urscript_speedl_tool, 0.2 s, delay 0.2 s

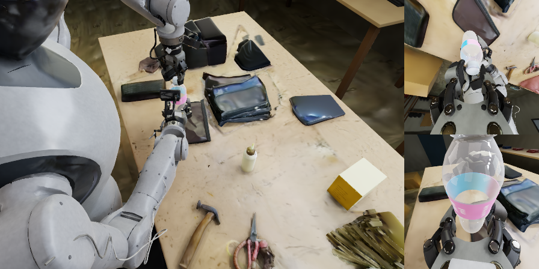R -91 706 734, 3 11 99, 100 0 -3, 69. L -91 585 721, 1 100 -2, 79 -2 -61, 31. Camera 831, 0 78 63, 100 0 0

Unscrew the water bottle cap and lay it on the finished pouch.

speedl(in_tool([0.008, -0.003, 0.004, 0.00, 0.00, 0.00]), a=5) # right
rq_move(150) # right
speedl(in_tool([-0.003, -0.004, -0.064, 0.00, 0.02, -0.17]), a=5) # left
rq_move(221) # left
